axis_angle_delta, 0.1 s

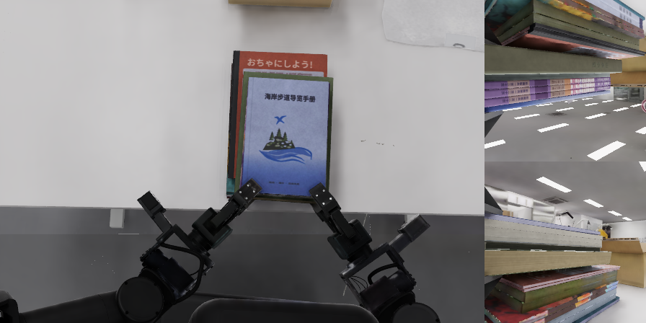R 322 -84 118, 77 64 2, 3 -1 -100, 56. L 319 29 118, 76 -65 2, -3 -1 100, 57. Camera 138 31 1152, 22 2 -98, 9 -100 0

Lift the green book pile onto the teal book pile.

right position: 1.0 1.0 0.1; rotation: 0.47 -0.82 0.32 1.2; gripper: 1.5
left position: 0.7 1.0 0.1; rotation: -0.28 -0.96 -0.06 1.3; gripper: 1.6
